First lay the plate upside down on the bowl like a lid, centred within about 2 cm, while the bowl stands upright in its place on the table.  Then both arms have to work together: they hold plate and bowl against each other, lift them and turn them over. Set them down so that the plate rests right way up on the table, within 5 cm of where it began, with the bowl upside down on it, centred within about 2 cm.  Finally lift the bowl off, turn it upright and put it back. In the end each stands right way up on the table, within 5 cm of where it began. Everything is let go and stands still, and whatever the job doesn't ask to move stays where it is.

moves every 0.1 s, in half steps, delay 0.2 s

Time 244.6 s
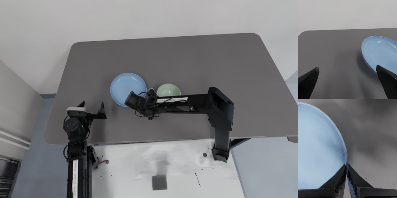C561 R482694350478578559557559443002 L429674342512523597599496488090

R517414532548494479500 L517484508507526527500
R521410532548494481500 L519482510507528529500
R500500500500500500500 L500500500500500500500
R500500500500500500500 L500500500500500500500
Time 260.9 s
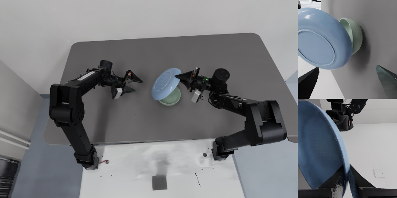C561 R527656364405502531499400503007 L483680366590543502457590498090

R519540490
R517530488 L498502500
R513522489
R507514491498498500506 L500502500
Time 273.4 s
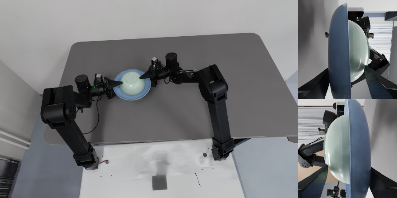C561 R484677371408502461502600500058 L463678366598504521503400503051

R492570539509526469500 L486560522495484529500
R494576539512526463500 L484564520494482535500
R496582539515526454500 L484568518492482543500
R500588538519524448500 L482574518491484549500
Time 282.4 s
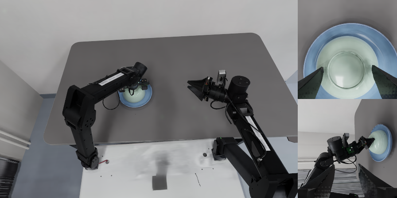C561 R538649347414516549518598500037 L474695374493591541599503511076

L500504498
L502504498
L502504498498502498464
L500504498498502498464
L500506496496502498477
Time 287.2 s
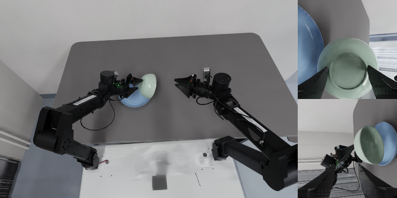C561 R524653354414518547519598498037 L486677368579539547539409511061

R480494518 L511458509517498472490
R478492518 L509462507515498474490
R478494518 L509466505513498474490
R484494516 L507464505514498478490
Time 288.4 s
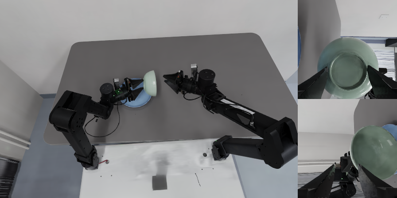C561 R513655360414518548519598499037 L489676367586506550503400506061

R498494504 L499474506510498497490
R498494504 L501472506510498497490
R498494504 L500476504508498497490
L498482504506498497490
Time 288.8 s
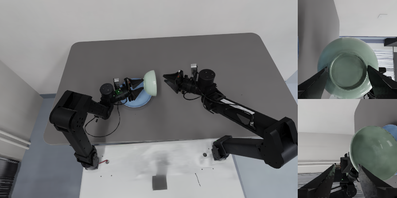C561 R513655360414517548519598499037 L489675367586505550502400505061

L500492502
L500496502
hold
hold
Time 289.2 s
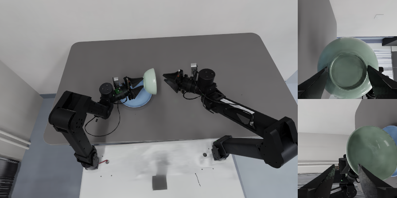C561 R513654361414517549519598500037 L489672368586502551501400502061

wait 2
R485504512
R470508521498500504500
R461508528
R463504526
R468502523
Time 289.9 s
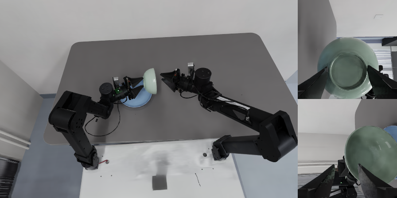C561 R509655363414517548518598499037 L489672368586502551501400502061

R481502514
R485502512500502502492
R483502510502500502492
R483504510500500500495
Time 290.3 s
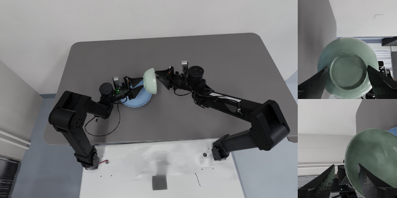C561 R504656367414516548517598499035 L489672368586502551501400502061

R485502510
R487502507
R487506507
R487506507
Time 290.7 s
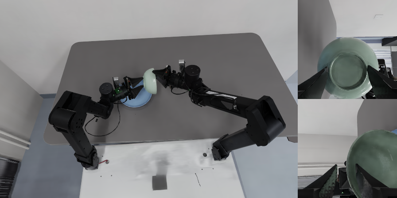C561 R501656369414515549517599500029 L489672368586502551501400502061

R491504507
R496502502500500500472
R500502500500500500472
R500502500500500500485
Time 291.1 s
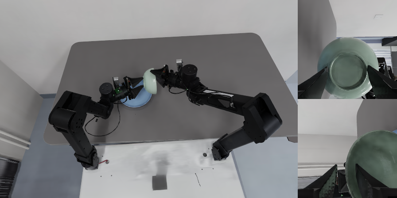C561 R499657370414515549517599499023 L489672368586502551501400502061

R500504500500500500494
R500504498498500500494
R500504498498500500494
R500504498 L500504498
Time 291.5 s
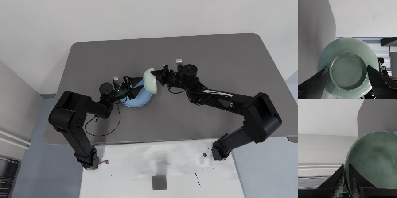C561 R499656370414515549517599500007 L489672368586501551500400503061

R500504498
hold
hold
hold
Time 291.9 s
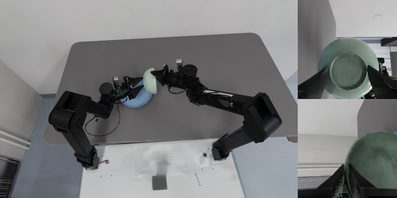C561 R499657370414515549517599500007 L489672368586502551500400503061

hold
L500500500502500500520
L500500500502500500520
L500498500498500498516
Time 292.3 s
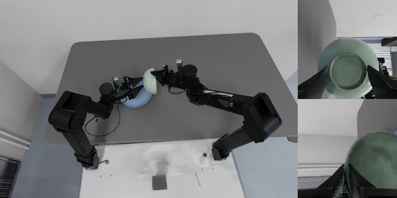C561 R499657370414515549517599500006 L489672368586502551501400502062

R500494502 L500500500494500497500
R500494502 L500500500494500497500
R500494502
R500496502
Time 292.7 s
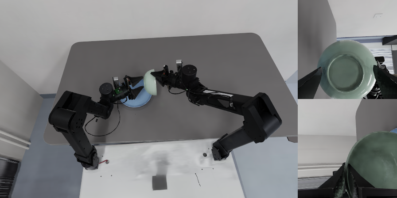C561 R499658370414516549517598498006 L489672368586502551502400500080

L496500496
L489500493
R502500500502500496496 L466500479
R502502500501500494496 L446498465
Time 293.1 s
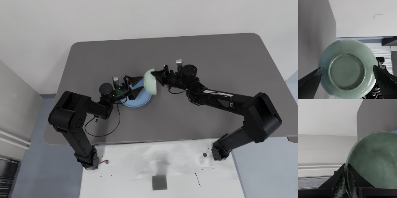C561 R499657370414515549517599499006 L489672368586502551501400502080

R502502500501500494496 L437496458
R504504498502500484496 L440494460502504500505
R504508496503500474496 L442494464502504500505
R505514493504500463496 L453496473
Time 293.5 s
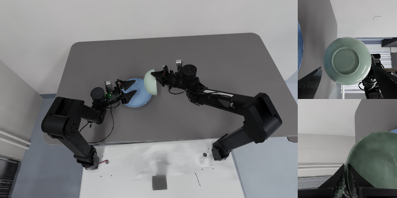C561 R499658370415518549521598499006 L479672362585502552501400503081

R507524491504498457496 L463498478502502502500
R511528491505498453496 L472494483504500504500
R511528489505498451496 L474496485503500506500
R513528489505500451496 L476498486503498506500
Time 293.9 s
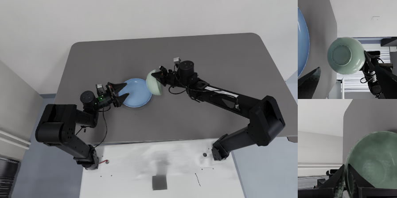C561 R500660369420535549541591503006 L470671357585502552501400502084

R513528489505500451496 L479498488503498506500
R513532491505500451496 L479498488503498508500
R513534491505500451496 L479496490503498510500
R515536492505500451496 L479498490503498510500
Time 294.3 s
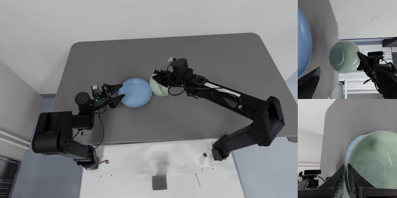C561 R501664368432554550565575507006 L465670356584503554504400500084

R517536492505500451496 L479498490503496512500
R517538492505500451496 L481496490505496512500
R517538492505500451496 L481494490505496512500
R517538492505500451496 L483494492505496512500
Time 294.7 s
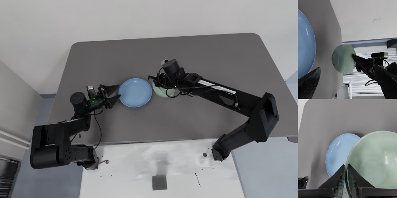C561 R503670366450569552584553510006 L461669354582507557510401498084

R517536494505502451496 L485494493505496512500
R519538494505502451496 L485494495505496512500
R519540494505502449496 L486492497505496512500
R521544494505502449496 L486490497505496512500
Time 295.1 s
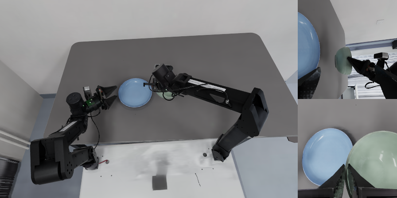C561 R504676365471579554595527513006 L458668352579511560516401496084

R521546494507502449496 L484490498505494512500
R522550496505502453496 L484492498505494512500
R520550496506502457496 L484492498505494512500
R518548498505502469496 L486490497505494512505
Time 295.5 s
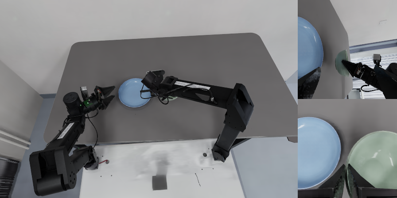C561 R506685364494582556599498514006 L455667351577515563523403495084

R516542498504502481496 L488490497505496510505
R514534501503502488496 L490492499505496508500
R510530499503502492496 L492494501505498506500
R510526499503502494496 L492494501505498506500
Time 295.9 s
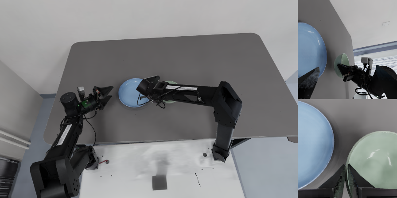C561 R507693363505582557598484514005 L453666351574518565528404494089

R510522499501502494496 L494492501
R510518501501502494496 L496492500
R512518499501502494496 L496492500
R512518499501502494496 L496492500504500504500
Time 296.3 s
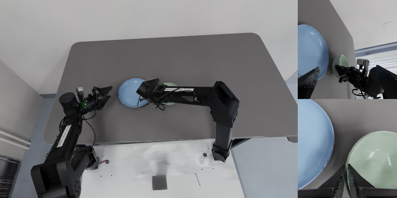C561 R507698363506581558598483514005 L452666350572519566530405494089

R512518499501502494496 L496492498
R512512501501502494496 L498492500
R512508501501502494496 L498492500
R512504501501504494496 L500492500
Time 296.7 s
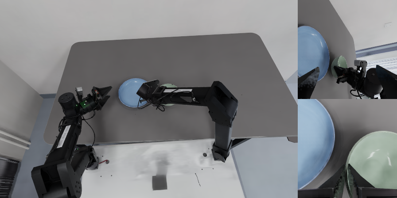C561 R507700363506581558597483514005 L451666350572519567532405494089

R512504499501502494496 L500494500
R514504499501502494496 L500496500
R512502499499502494496
R510502497
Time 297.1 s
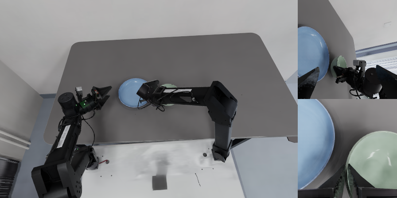C561 R507701364506581558597483514005 L451665350572519567532405493089

R508502497
hold
hold
hold
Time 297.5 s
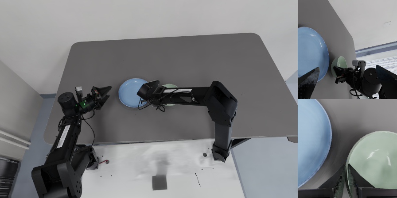C561 R508701363508581558597480514005 L451665350572519567532406492089

hold
hold
R500500500500502500524
R500500500500502500524
R498500500500500502518
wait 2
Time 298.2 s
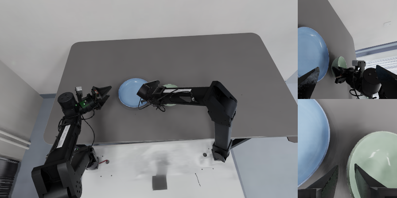C561 R509701363509581558597479513027 L451665350572519567532406492089

hold
hold
R497490490
R496478480
R497462470
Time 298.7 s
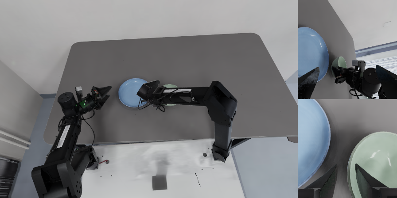C561 R509701363509581558597480513029 L451665350572519567532406492089

R496450466
R497422468502502500513
R499404468502502498513
R501394470502502498517
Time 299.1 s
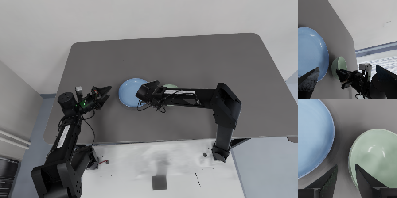C561 R507694358507581558597481515031 L451665350572519567532406492089

R505396471500502496510
R508436481500502496505
R511476491
R508500497
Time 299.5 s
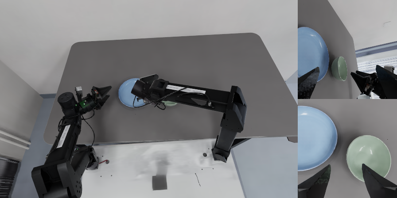C561 R506675353507581558597482514050 L451665350572519567532406492089

hold
hold
hold
hold
hold
